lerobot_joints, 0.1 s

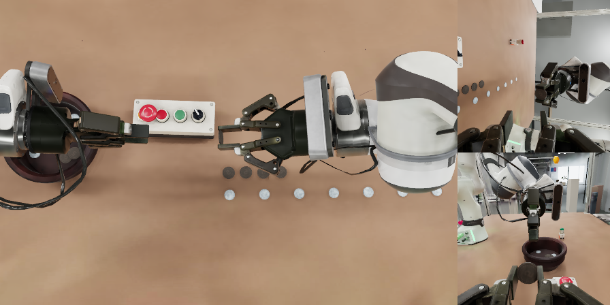R joints 24 4 -2 -140 98 113 -142, 412 -119 253, -3 97 -23, 100 3 0, 28. L joints -14 10 -23 -133 -109 125 53, 413 22 258, 2 -98 -20, 3 -20 98, 38. Camera 267 -113 892, 18 -2 -98, 2 -100 2
{"right_j1.pos": 23.9, "right_j2.pos": 4.3, "right_j3.pos": -2.0, "right_j4.pos": -139.6, "right_j5.pos": 98.4, "right_j6.pos": 112.5, "right_j7.pos": -141.7, "right_grip.pos": 31, "left_j1.pos": -13.8, "left_j2.pos": 10.4, "left_j3.pos": -23.3, "left_j4.pos": -132.5, "left_j5.pos": -109.4, "left_j6.pos": 124.6, "left_j7.pos": 53.5, "left_grip.pos": 43}

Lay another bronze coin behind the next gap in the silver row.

{"right_j1.pos": 23.6, "right_j2.pos": -1.2, "right_j3.pos": -2.5, "right_j4.pos": -142.0, "right_j5.pos": 88.4, "right_j6.pos": 119.9, "right_j7.pos": -135.0, "right_grip.pos": 0, "left_j1.pos": -13.3, "left_j2.pos": 5.1, "left_j3.pos": -22.0, "left_j4.pos": -134.5, "left_j5.pos": -97.1, "left_j6.pos": 129.0, "left_j7.pos": 42.4, "left_grip.pos": 43}
